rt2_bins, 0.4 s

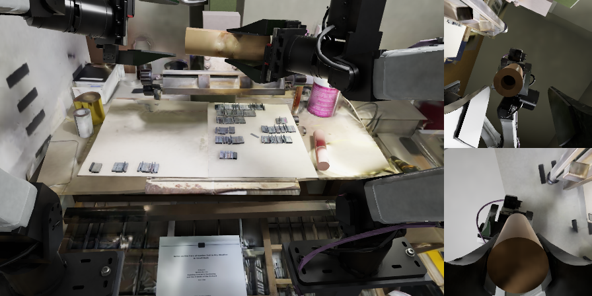R 269 -60 355, 71 69 -12, -22 6 -97, 44. L 285 55 375, 51 -80 -32, 41 -10 91, 78. Camera -252 25 544, 78 -11 -61, -10 -99 5

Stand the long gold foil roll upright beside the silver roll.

0 128 128 129 128 127 128 255 128 128 129 128 127 128 26
